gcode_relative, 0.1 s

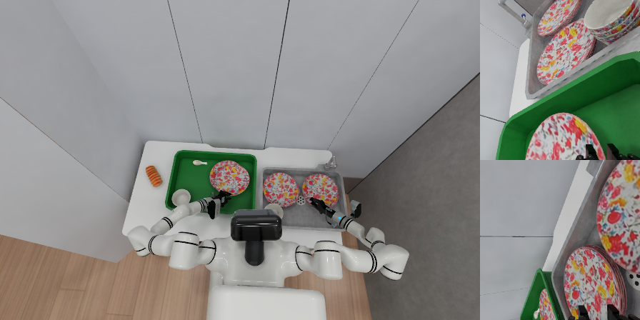R 316 -308 157, 65 62 -45, -32 -31 -90, 26. L 339 133 98, 49 -63 -59, -75 4 -66, 17. Camera -120 48 1435, 46 3 -89, 6 -100 0

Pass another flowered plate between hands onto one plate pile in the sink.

T1 G91 G1 X0.0 Y0.0 Z0.0 A0.0 B0.0 C0.0 S27.6
T2 G91 G1 X2.2 Y11.0 Z-2.3 A1.5 B-4.5 C1.1 S18.4
